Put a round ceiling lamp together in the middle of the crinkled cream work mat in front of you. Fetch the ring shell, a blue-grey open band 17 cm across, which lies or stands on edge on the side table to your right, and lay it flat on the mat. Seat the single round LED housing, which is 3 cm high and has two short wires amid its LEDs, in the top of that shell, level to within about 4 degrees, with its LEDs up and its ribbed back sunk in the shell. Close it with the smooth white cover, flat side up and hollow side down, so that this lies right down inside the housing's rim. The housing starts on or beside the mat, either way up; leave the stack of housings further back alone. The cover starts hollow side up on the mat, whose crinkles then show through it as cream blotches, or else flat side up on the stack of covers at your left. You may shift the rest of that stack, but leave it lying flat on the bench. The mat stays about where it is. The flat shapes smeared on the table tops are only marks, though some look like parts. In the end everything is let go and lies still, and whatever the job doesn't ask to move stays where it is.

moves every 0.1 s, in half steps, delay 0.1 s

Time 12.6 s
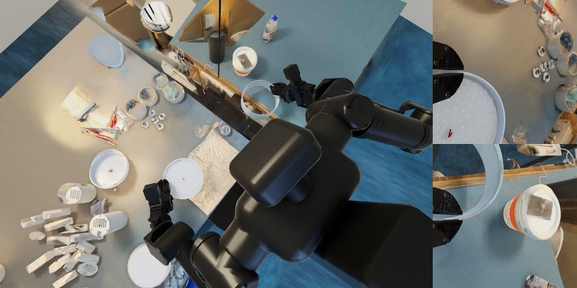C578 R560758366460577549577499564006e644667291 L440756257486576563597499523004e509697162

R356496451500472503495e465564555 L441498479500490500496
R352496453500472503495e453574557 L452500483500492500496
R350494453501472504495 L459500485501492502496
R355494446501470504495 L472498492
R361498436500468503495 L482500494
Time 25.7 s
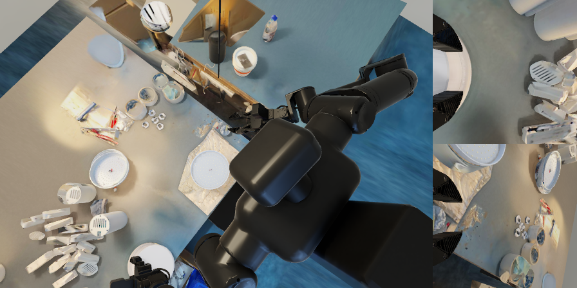C578 R515751321418558505506500600041e637664328 L409771166443582496493500600055e517682147

L502454499490508503500
L524474501480518504500
L538486499470528504500
L563496507458538506500
L574498509451546510500e538444477
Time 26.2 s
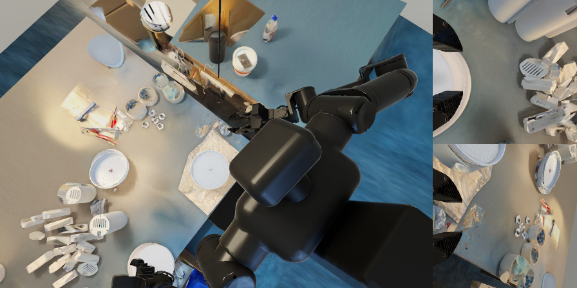C578 R515751321418558505506500600041e637664328 L413762165438578489508520598055e521674143

L587504514451550507500
L588504513450548505500
L588504513448548506500
L588506515448548506500
L588506513448548506500
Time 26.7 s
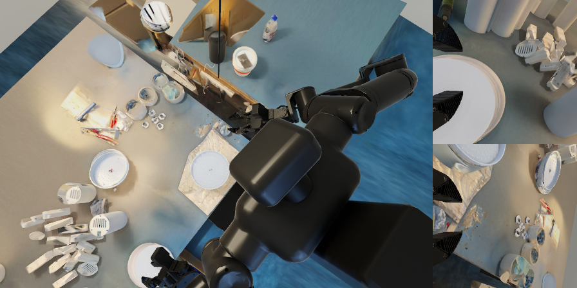C578 R515751321418558505506500600041e637664328 L432760166424563484541564565055e524660136

L587506511448548506500
L580508509454544504500e482490494
L572510508459538503500e487500497
L552518504470526504500
L534528506481518505500
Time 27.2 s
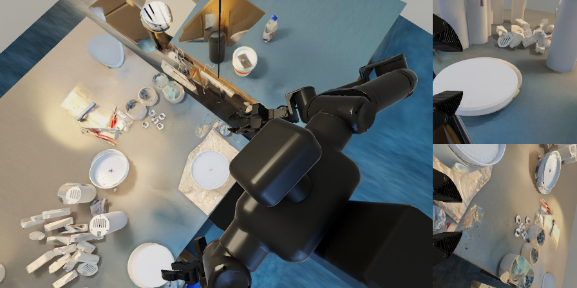C578 R515751321418558505506500600041e637664328 L451762168415551491550586511055e518658135

L514544504488510507500
L504560502495506507500
L497550503499502506500
L497538503
L497518505
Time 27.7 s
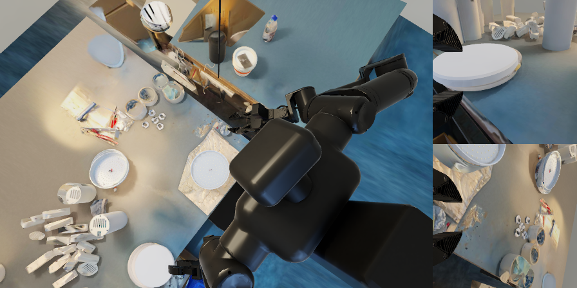C578 R515751321418558505506500600041e637664328 L453773168412547493547588503055e518667138

L497504503
hold
hold
L488502502
L478502502500500503500
L466502502
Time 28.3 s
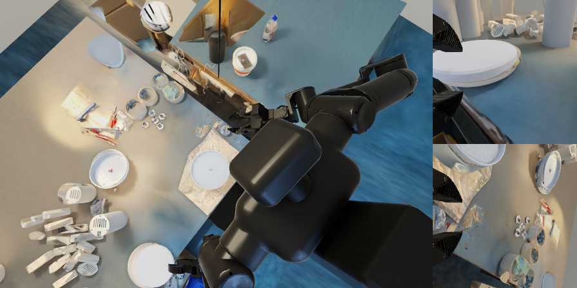C578 R515751321418558505506500600041e637664328 L452774169412546493546589503055e517669139

L460502502
L466500500
L473500499
L486502499
L492498499
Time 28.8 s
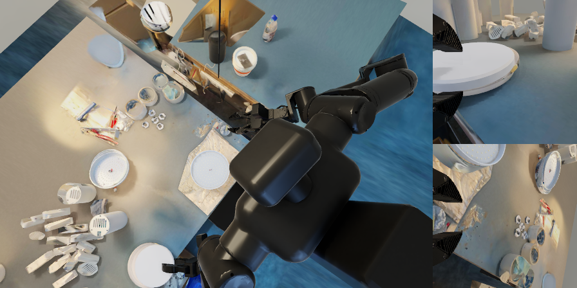C578 R515751321418558505506500600041e637664328 L445775169411546493546589503055e515670139

hold
hold
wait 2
L503500500500502503460
L508500501498502504460
L511494501499500511460
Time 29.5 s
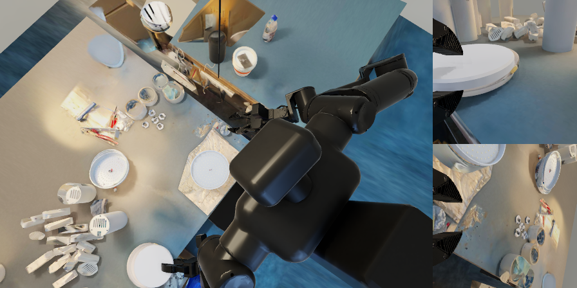C578 R515751321418558505506500600041e637664328 L445774169411545493545589503036e515671139

L511486504498500517472
L511480501498500517476
L508474501500500516478
L503460500499500514480
L500450497500498513482
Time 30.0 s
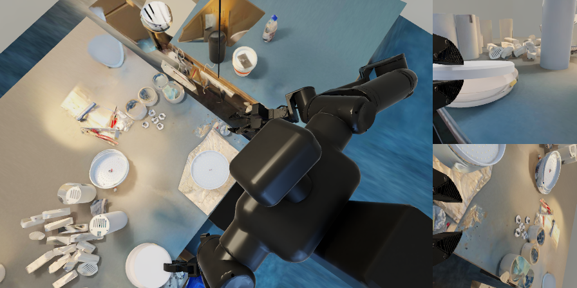C578 R515751321418558505506500600041e637664328 L446766169404529493529596501016e518671140

L498460510499510506485
L495476522498524501486
L493470545497548500486
L494464562496564495490
L499462568495570494490
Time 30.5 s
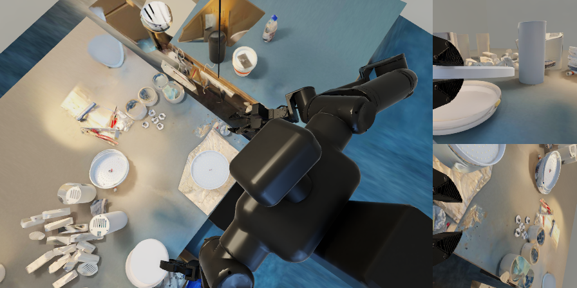C578 R515751321418558505506500600041e637664328 L444758177405526517525597494015e510663136

L503460573495572497490
L511464579496572498490e385436502
L519466583497572497490e379442520
L532470585495572497490
L540472592495572497490
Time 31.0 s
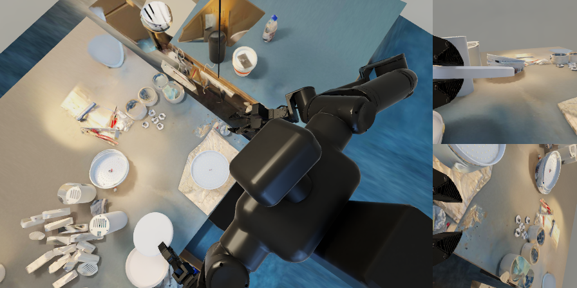C578 R515751321418558505506500600041e637664328 L446747200441530574515595473015e479646135

L560480601496572495490
L570484603496574495490
L574486605496568498490
L575490607497562500490
L582490609500560497490
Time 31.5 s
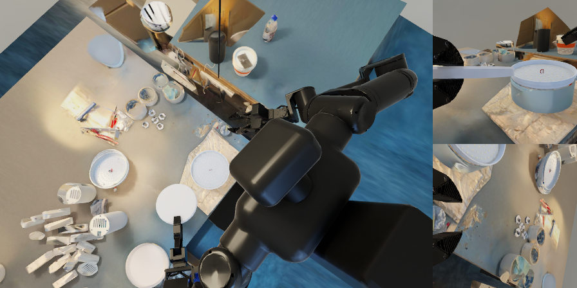C578 R515751321418558505506500600041e637664328 L466744228499536593498593464015e465641142

L577492603500556500490
L560492585500546500490
L550490570502538499490
L532494549500526500490
L521494532501516502490
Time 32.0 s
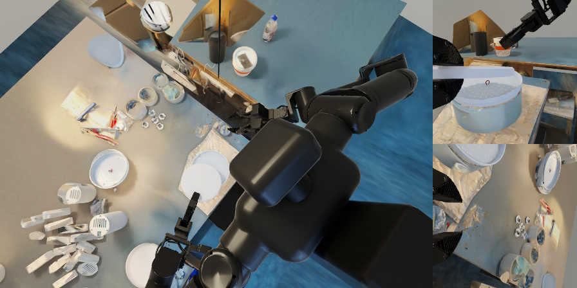C578 R515751321418558505506500600041e637664328 L482744247535537586486593466015e455645149

L509498514503506500490
L504498505
hold
hold
hold
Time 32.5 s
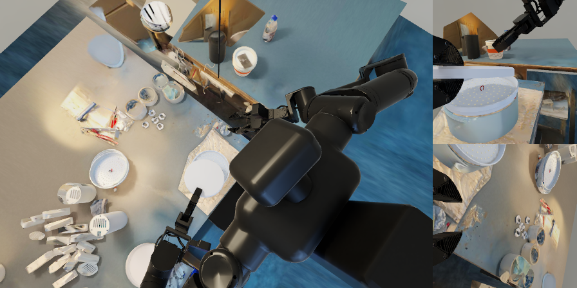C578 R515751321418558505506500600041e637664328 L483743249537536586485593468015e453647152

L510502515
L518500532
L527500542
L528504544
L523516531
L517526517
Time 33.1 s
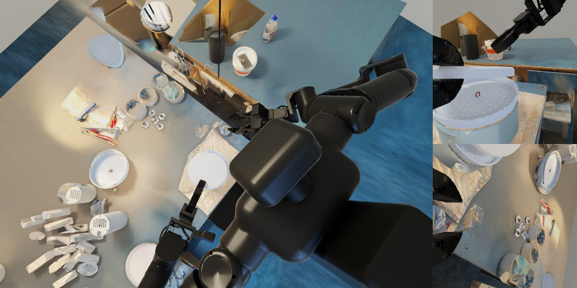C578 R515751321418558505506500600041e637664328 L487744258537536586485593468015e448650158

L508530504
L504528499
L500518497
L502506499
hold
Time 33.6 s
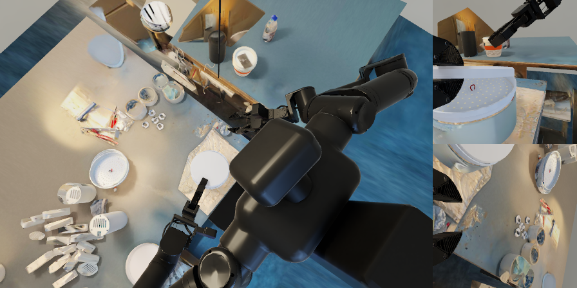C578 R515751321418558505506500600041e637664328 L488750259537536586485593467015e445654163

hold
L503506500485500504540
L504510502472500510540
L503506510458500519533
L501510514447500523514
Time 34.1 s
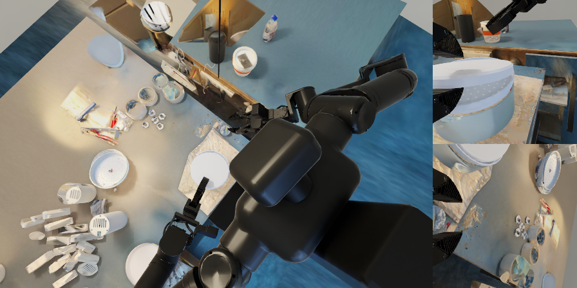C578 R515751321418558505506500600041e637664328 L489753259534552578479585452044e445652162

L505502519451502522500
L504500520455502521500
L504498515470502514500
L503496510484502508500
L492502491489500506500
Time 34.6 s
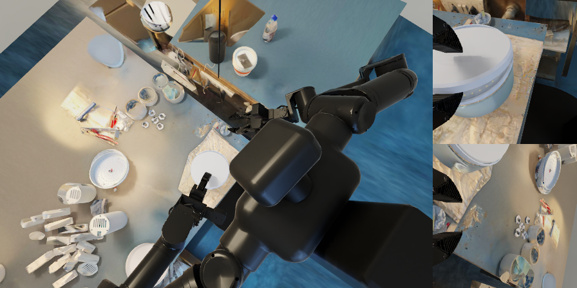C578 R515751321418558505506500600041e637664328 L490756260522584549467554423053e442651167

L490498485
L484498474
L483498470
L474490456510500497500
L470482442519500492500
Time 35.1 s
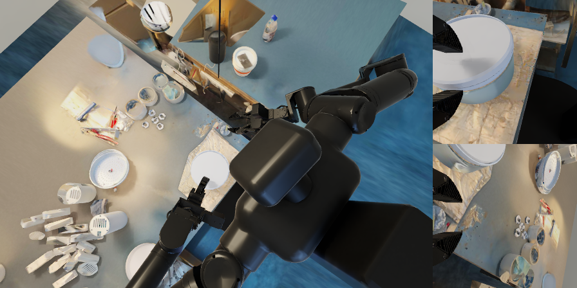C578 R515751321418558505506500600041e637664328 L487755253523583550466555424053e447648160

L462484435518498493500
L464482441518496493500
L471486459515498496500
L474494472507498499500
L485496489
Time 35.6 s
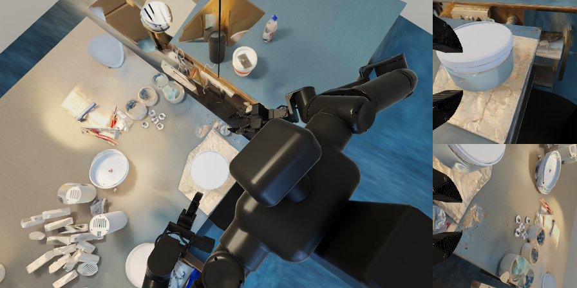C578 R515751321418558505506500600041e637664328 L482751241528574561470567432053e462643144

L492498496
L497498503
L497498503
hold
hold
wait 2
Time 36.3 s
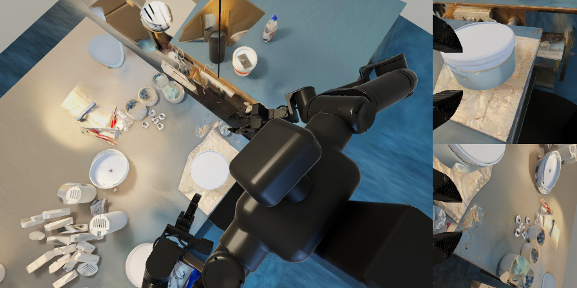C578 R515751321418558505506500600041e637664328 L480751240527574562470568432053e462643144

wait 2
L506506513494500502500
L513512528489500506500
L528516552482502507500
L536524566476502509500
L538516562484502506500
L537512542488502502500
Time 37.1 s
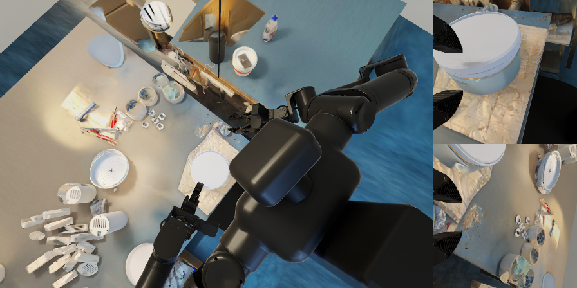C578 R515751321418558505506500600041e637664328 L484755253520584550466554423053e448646157

L523508525493502501500
L518500522
L511502514
L511502514
L503502495
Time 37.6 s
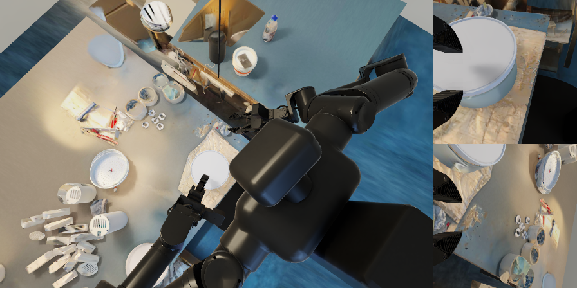C578 R515751321418558505506500600041e637664328 L487756258520586547465551422053e442649167

L495500478
L483492454509498495500
L476484442516498492500
L465486430516498492500
L464482434521498491500
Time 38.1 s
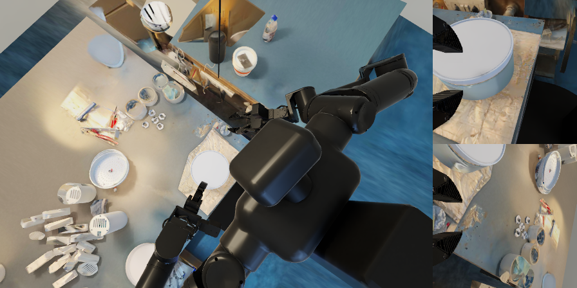C578 R515751321418558505506500600041e637664328 L485753249525580554467559427053e451646154

L468490449516496494500
L475494466509496498500
L489496486
L493500495
hold
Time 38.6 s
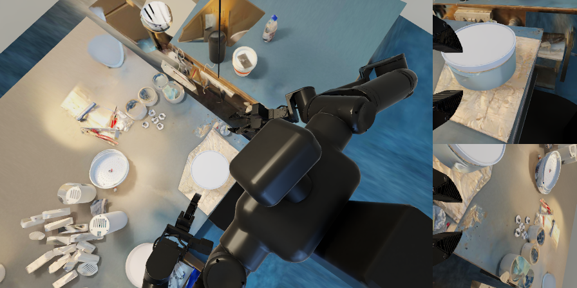C578 R515751321418558505506500600041e637664328 L480751240527573562470568433053e465643142

hold
hold
hold
hold
hold
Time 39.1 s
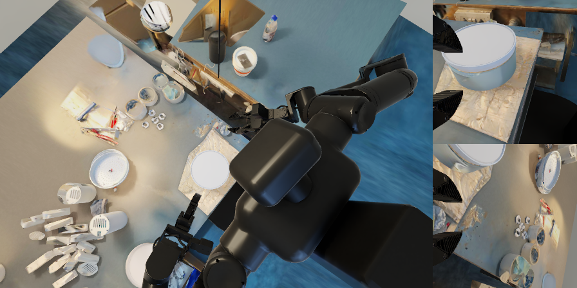C578 R515751321418558505506500600041e637664328 L480751240527573562470568433053e465643142

hold
hold
hold
hold
hold
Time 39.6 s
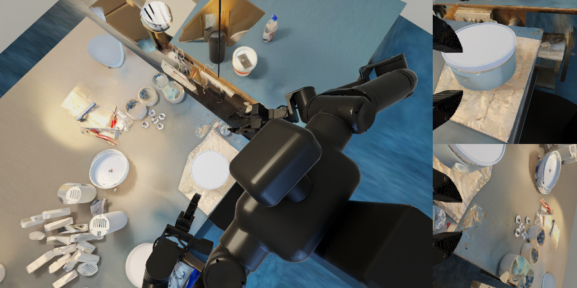C578 R515751321418558505506500600041e637664328 L480751240527573562470568433053e465643142

hold
hold
hold
hold
hold
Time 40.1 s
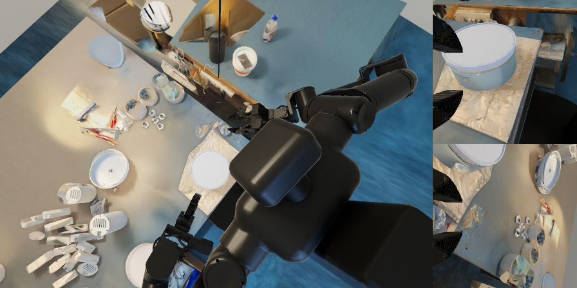C578 R515751321418558505506500600041e637664328 L480751240527573562470568433053e465643142

done
